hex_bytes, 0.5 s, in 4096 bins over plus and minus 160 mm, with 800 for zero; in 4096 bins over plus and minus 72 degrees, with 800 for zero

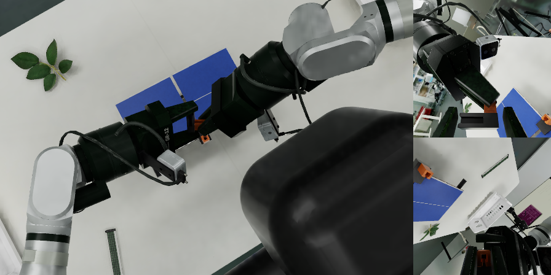R -3 891 167, -69 59 -42, -3 -60 -80, 14. L -31 886 169, 88 26 40, 3 80 -59, 53. Camera 1167, 0 99 16, 100 0 0

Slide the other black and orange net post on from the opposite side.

7FD804803800800800FFF7FF7FB4A18008018015F1
